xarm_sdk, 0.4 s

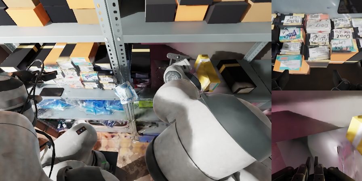R 581 -154 110, 79 -22 -57, -28 -96 -1, 12. L 350 520 278, 84 -1 -54, 0 100 0, 89. Camera -46 39 711, 58 7 -81, 8 -100 -4
right.set_servo_cartesian([581.3, -153.7, 109.9, -178.9, -55.3, -17.2])
right.set_gripper_position(113)
left.set_servo_cartesian([349.8, 520.4, 278.3, -179.5, 57.1, -179.8])
left.set_gripper_position(850)

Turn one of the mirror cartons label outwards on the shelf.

right.set_servo_cartesian([528.3, -158.7, 147.4, -172.5, -41.0, -21.0])
right.set_gripper_position(682)
